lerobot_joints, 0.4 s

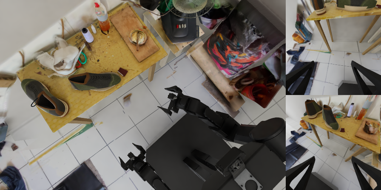R joints -3 0 18 -121 -6 6 65, 507 -44 132, 76 38 -53, 45 -89 0, 99. L joints -24 -10 6 119 3 2 -39, 423 289 21, 83 12 -54, 5 -99 -14, 99. Torso joints 80. Base. Camera 469 132 1106, 12 -11 -99, -66 -75 0
{"right_j1.pos": -3.0, "right_j2.pos": 0.4, "right_j3.pos": 18.4, "right_j4.pos": -120.7, "right_j5.pos": -5.6, "right_j6.pos": 6.4, "right_j7.pos": 65.3, "right_grip.pos": 99, "left_j1.pos": -24.2, "left_j2.pos": -10.1, "left_j3.pos": 6.2, "left_j4.pos": 118.8, "left_j5.pos": 3.3, "left_j6.pos": 1.9, "left_j7.pos": -38.9, "left_grip.pos": 99, "t1.pos": 80.0, "forward.pos": 0.0, "left.pos": 0.0, "turn_left.pos": 0.0}

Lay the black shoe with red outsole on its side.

{"right_j1.pos": -3.0, "right_j2.pos": 0.3, "right_j3.pos": 18.4, "right_j4.pos": -120.6, "right_j5.pos": -5.6, "right_j6.pos": 6.4, "right_j7.pos": 65.3, "right_grip.pos": 99, "left_j1.pos": -24.1, "left_j2.pos": -10.1, "left_j3.pos": 6.1, "left_j4.pos": 118.8, "left_j5.pos": 3.3, "left_j6.pos": 1.9, "left_j7.pos": -38.9, "left_grip.pos": 99, "t1.pos": 80.0, "forward.pos": 19.2, "left.pos": 2.3, "turn_left.pos": 0.4}
